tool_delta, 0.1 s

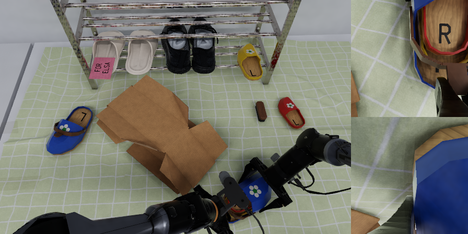R 219 753 223, -54 78 -32, 49 -1 -87, 87. L 118 724 169, 39 90 21, 49 0 -87, 18. Camera 777, 0 84 54, 100 0 0

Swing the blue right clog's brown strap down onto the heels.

R503500500499502502459 L458498532501489500496
